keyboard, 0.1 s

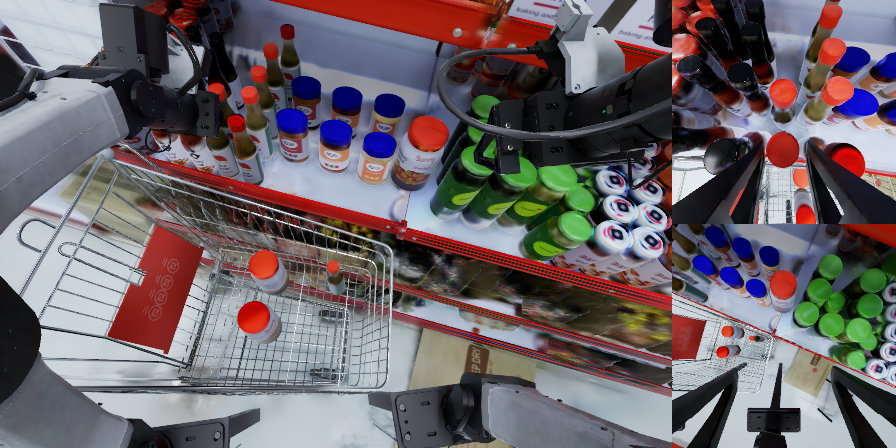R 232 272 246, -7 89 44, 99 1 14, 98. L -207 418 430, 9 73 67, 99 -1 -12, 44. Camera 583, 5 88 46, 100 -6 0

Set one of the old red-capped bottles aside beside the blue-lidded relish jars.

L> f1 w1
